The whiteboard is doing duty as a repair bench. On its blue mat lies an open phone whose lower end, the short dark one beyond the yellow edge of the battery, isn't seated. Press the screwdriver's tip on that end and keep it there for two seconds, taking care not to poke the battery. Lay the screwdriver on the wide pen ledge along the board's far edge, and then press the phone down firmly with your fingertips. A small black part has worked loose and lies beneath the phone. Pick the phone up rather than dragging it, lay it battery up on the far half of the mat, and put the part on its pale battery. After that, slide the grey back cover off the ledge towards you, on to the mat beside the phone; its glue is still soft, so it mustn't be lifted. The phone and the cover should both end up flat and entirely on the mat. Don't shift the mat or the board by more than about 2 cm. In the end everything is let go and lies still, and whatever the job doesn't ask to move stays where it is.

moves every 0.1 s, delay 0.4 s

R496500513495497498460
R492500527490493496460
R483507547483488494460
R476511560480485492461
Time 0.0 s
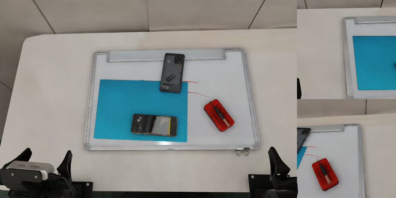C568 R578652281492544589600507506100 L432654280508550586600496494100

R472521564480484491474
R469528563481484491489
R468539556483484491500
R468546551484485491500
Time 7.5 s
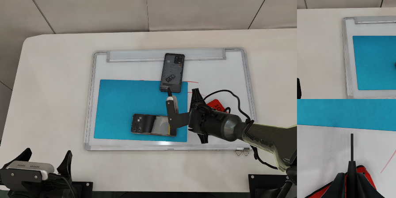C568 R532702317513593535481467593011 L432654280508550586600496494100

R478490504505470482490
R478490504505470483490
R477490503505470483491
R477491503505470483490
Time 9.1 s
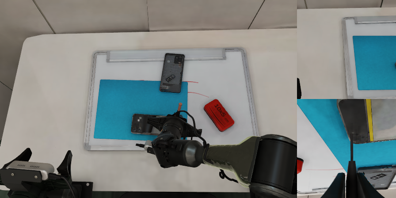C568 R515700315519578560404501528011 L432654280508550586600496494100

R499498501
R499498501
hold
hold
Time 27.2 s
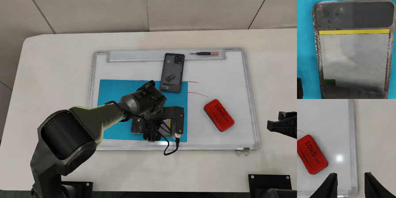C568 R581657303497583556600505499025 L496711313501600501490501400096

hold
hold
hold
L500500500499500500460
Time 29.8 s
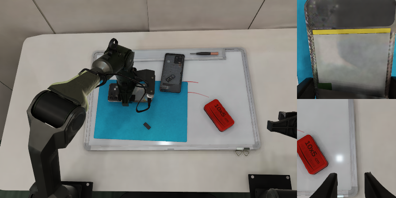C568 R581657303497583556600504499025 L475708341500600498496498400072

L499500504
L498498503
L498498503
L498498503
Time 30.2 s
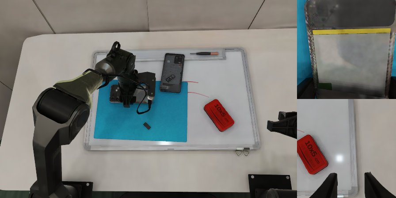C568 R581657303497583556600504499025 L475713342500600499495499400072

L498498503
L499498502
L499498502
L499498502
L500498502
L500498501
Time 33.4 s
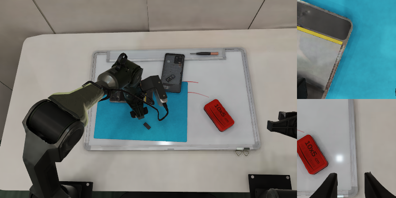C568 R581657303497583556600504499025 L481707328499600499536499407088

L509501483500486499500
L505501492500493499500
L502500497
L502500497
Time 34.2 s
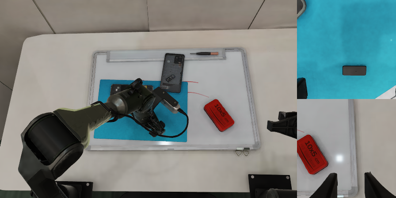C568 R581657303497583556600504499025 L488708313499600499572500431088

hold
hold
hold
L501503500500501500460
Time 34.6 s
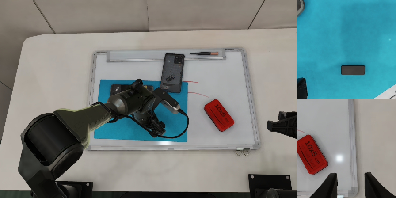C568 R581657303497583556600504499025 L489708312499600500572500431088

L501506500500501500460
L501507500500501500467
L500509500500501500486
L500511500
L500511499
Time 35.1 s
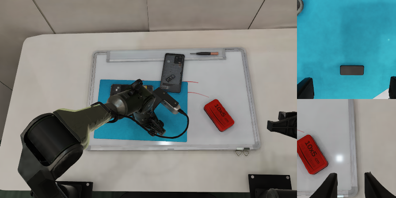C568 R581657303497583556600504499025 L489708312500600500572500431065

L499513499499502501500
L499514499499502501500
L499513499499502501500
L499512499
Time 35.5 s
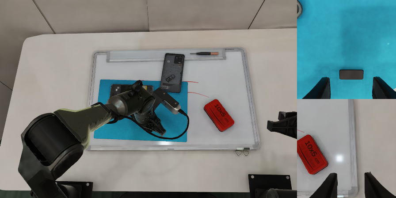C568 R581657303497583556600504499025 L490709313501600501572500431041

L499512499
L498512498
L497513497
L496512496
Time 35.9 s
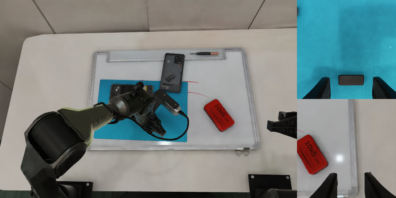C568 R581657303497583556600504499025 L490711313502600501572500430041

L496512496
L497510497
L498508498
L498507499
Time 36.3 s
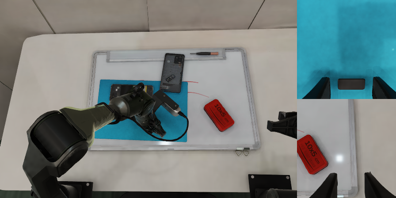C568 R581657303497583556600504499025 L490713312502600501572500430041

L498506498
L498506498
L498506498
L500500500500500500500
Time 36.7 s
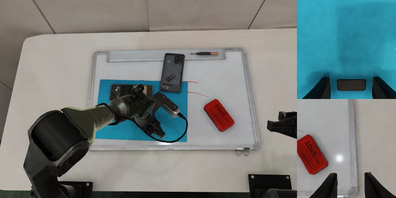C568 R581657303497583556600504499025 L489714312502600501572500430041

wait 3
L500500500500500500460
L500500500500500500460
L501501499500500500474
L500501500500500500474
L500500500500500500474
hold
L500487501500499500490
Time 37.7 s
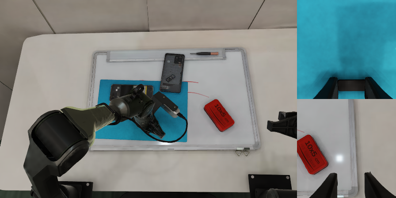C568 R581657303497583556600504499025 L489714312502600501572500430026

L499473503
L495473521500488500490
L492477539500478500493
L488483554500469499500
L484490558499466500500
L500500500500500500500
L500500500500500500500
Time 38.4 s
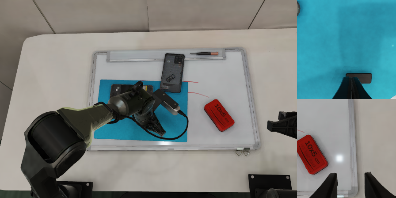C568 R581657303497583556600504499025 L489710314502600501575499434000

L502499497500503500500
L501494509502497499500
L499494508501497499500
L500495506
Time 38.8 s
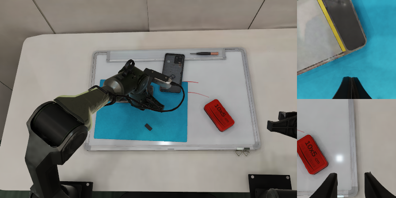C568 R581657303497583556600504499025 L486709325501600500588499452000

L500495506
L500495505
L500496504
L500497502
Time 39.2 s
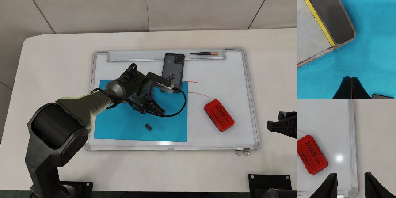C568 R581657303497583556600504499025 L487709324501600500587499450000

L500498501
hold
hold
L500499498500494500527
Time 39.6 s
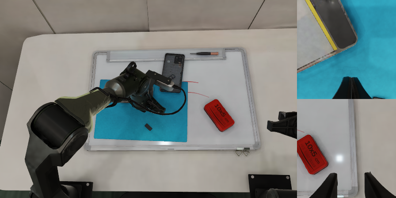C568 R581657303497583556600504499025 L487708326502600501587498451000

L501499496500487500527
L502499492500478500518
L502499490500472499500
L503498487500470499500
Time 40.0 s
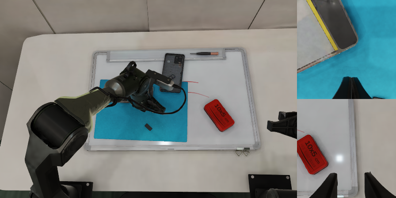C568 R581657303497583556600504499025 L487708326502600501588498452004

L503498486500469499500
L504498487500469499500
L504498488500468499500
L504498488501468499500
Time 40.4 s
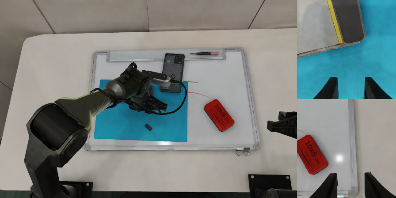C568 R581657303497583556600504499025 L487708324502600500597498476026

L504498488501468500500
L504498488501469500500
L504498488501469499500
L503498488500469499500
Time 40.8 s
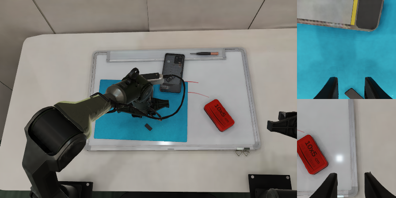C568 R581657303497583556600504499025 L488708320502600499599498513026

L503498488500468499500
L503498490501474500500
L502499490501479500500
L501499493501489500500
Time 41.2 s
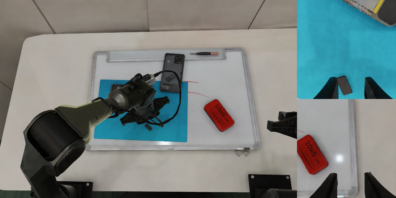C568 R581657303497583556600504499025 L490707316501600500588499548026

L499499496501495500500
L499499498
L499500498
L499500498
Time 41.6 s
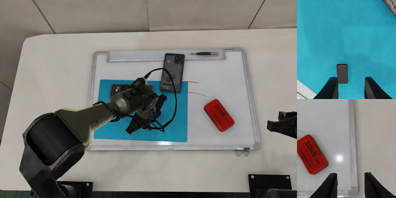C568 R581657303497583556600504499025 L491707313501600500569499572026

L499500498
hold
hold
hold
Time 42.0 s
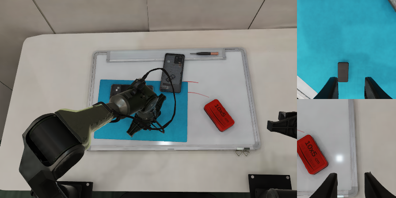C568 R581657303497583556600504499025 L491707313501600500567499575026

hold
hold
hold
L500503500
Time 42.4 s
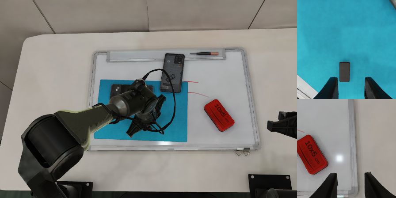C568 R581657303497583556600504499025 L491707313501600501567499574026

L500506501
L500506501
L499508501
L498511500
L498512500
L498513500499499501500
L498514500
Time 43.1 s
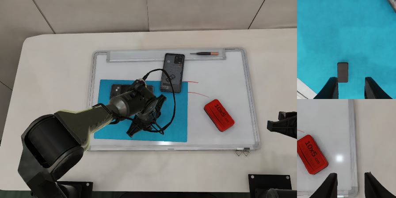C568 R581657303497583556600504499025 L491707313502600502567497574026

L497513500
L497512500
L497512500
L497513499
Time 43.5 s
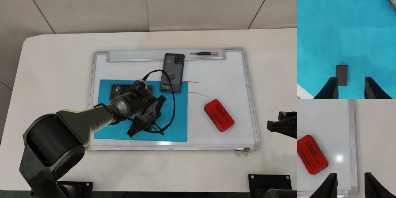C568 R581657303497583556600504499025 L492709313503600502567496574026

L496513499
L495513498
L495512498
L496510498
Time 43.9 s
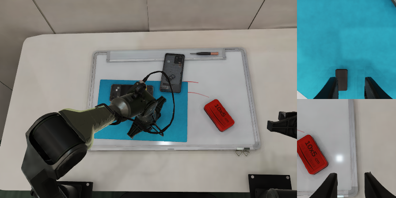C568 R581657303497583556600504499025 L491711313503600502567496574026

L497508499
L497507499
L497506499
L497506499
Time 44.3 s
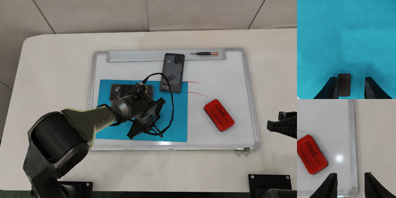C568 R581657303497583556600504499025 L491713313503600502567496574026

L497506499
L497505500
L498503500
hold
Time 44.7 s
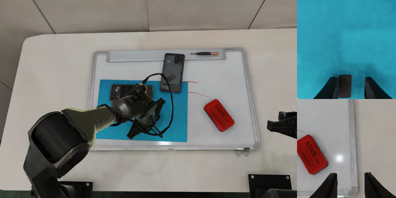C568 R581657303497583556600504499025 L491713313503600502567496574026

L500500500
hold
hold
hold
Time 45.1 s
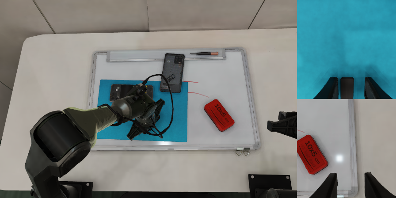C568 R581657303497583556600504499025 L490714312502600502567497574026

L500500500500500500474
L500500500500500500474
L503500503501500499487
L503500503501500499489
L503499503502500498489
L503499503502500498489
L503486505501501499490
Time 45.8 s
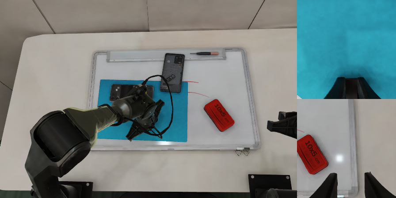C568 R581657303497583556600504499025 L490715311501600500567499574012

L502472506501502499490
L497472524501512499490
L491475540501522500490
L487483552501531500490
L485490555501534501490
L484494554500535502490
L485494553500535502490
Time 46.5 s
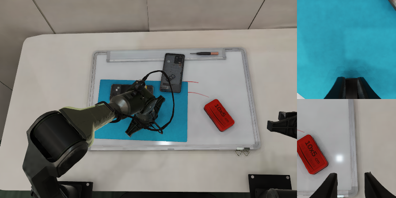C568 R581657303497583556600504499025 L490710316501600501571498570012

L489503538499526501490
L493511523499518500490
L497512510499508500490
L502509504500504499490
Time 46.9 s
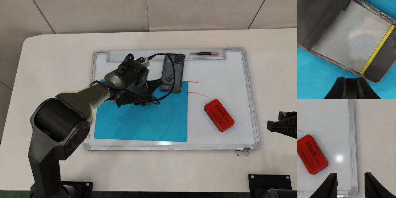C568 R581657303497583556600504499025 L485708335501600501591498541012

L504501503
L505497504
L504497504
L504497504
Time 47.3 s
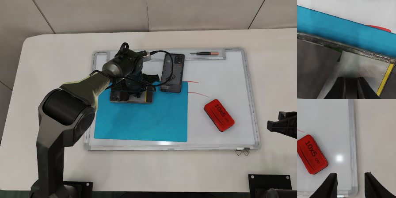C568 R581657303497583556600504499025 L481712342499600498597501524012

L504497504
L505497504
L504497504
L503498503
L501498501
hold
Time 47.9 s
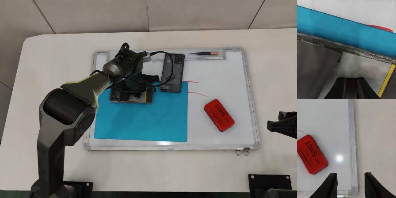C568 R581657303497583556600504499025 L481713342499600498597501523012

hold
hold
hold
hold
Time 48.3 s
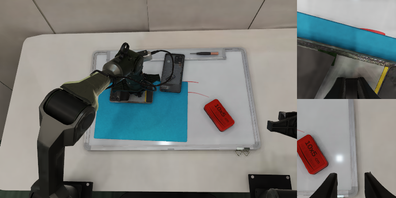C568 R581657303497583556600504499025 L482713343501600500597499523012

L500499499500500501535
L500499499500500500535
L500499499500500500527
L500500499500501500507
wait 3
L502488500
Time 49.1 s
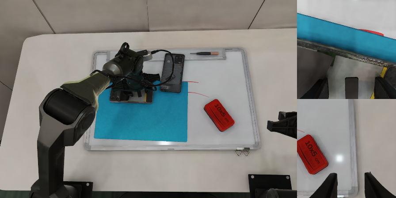C568 R581657303497583556600504499025 L482713343501600500597499523045

L503475500500501500500
L525475504503509500500
L546479508506517500500
L563489510508523501500
L567499509507526502500
L554504506505522503500
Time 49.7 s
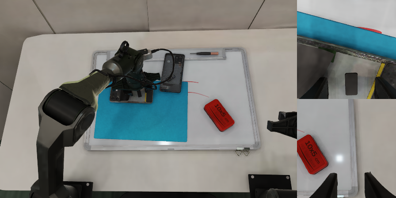C568 R581657303497583556600504499025 L483709343501600500598499522046

L542504505504518502500
L522503504502510502500
L508502503501504502500
L500503501
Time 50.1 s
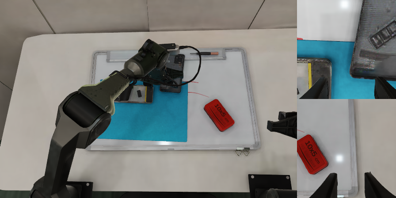C568 R581657303497583556600504499025 L503705347504600508600497498046

L498503501
L499503501
L499503501
hold
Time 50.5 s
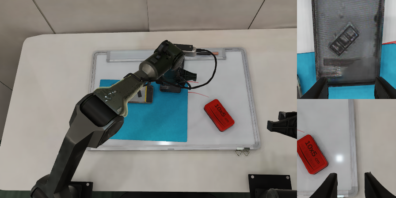C568 R581657303497583556600504499025 L511705348504599510599498486046

hold
hold
hold
hold
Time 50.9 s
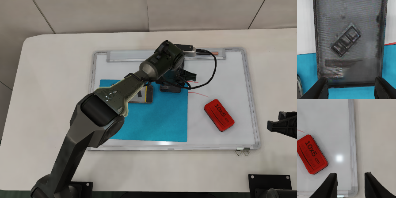C568 R581657303497583556600504499025 L511706348503599510599499486046

L501510499
L501522498
L500524498
L500522499
L499514497
L499509495
L499506490
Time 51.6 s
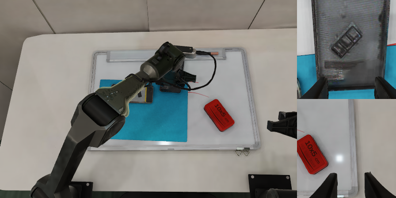C568 R581657303497583556600504499025 L511709348502599510599499485046

L499502487
L498501480500497499500
L498500473499496500500
L498502467498495500500
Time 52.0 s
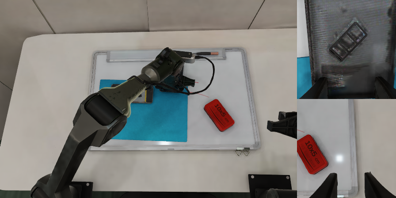C568 R581657303497583556600504499025 L511714347501600509599500485046

L498504464498495500500
L498505463498495500500
L497505463498494500500
L497503466499495500500
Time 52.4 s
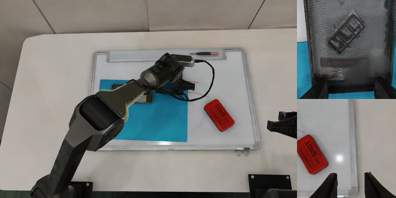C568 R581657303497583556600504499025 L510713342502599512599499487046

L499499469500496499500
L499498469501497498500
L499499469501497498500
L499498471
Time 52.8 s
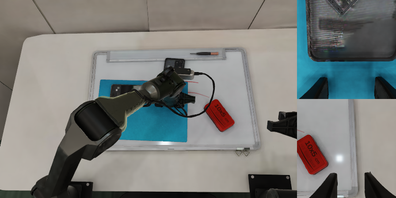C568 R581657303497583556600504499025 L509714330500600509600501491046

L499499471
L499498476
L499498482
L499498489
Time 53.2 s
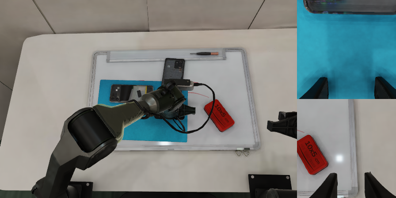C568 R581657303497583556600504499025 L509714320500600509600501494046

L500497496
L499498498
L499497499
L499497500
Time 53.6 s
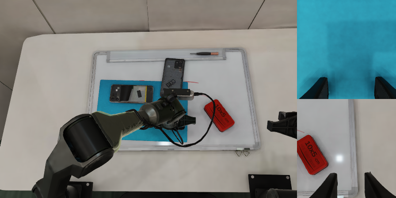C568 R581657303497583556600504499025 L509714313500600509600501494046

L500497500
hold
hold
hold
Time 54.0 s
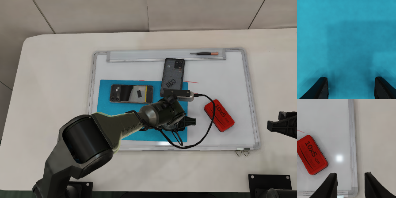C568 R581657303497583556600504499025 L508714312500600509600501494046

hold
hold
L500491509
L500481518
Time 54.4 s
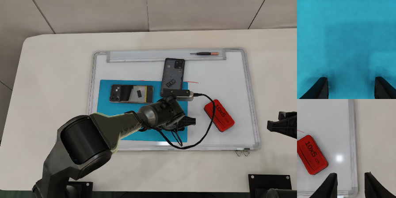C568 R581657303497583556600504499025 L509714312501599510600500495046

L502479537499502500500
L502481552497504499500
L502492561496505499500
L500502562495506499500
L499507551495506500500
L500507540495506500500
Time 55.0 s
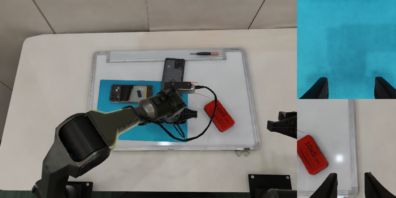C568 R581657303497583556600504499025 L510708319503599512600498494046

L500505521496504500500
L500504507496503500500
L500504499497501501500
L500503499
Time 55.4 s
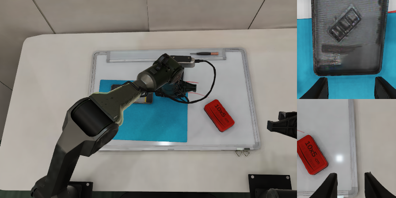C568 R581657303497583556600504499025 L511707340506599509599495490046

L500504500
L500504500
L500503500
hold
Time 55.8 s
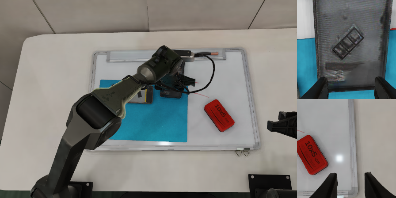C568 R581657303497583556600504499025 L511707343505600507599495487046

hold
hold
hold
L500503499
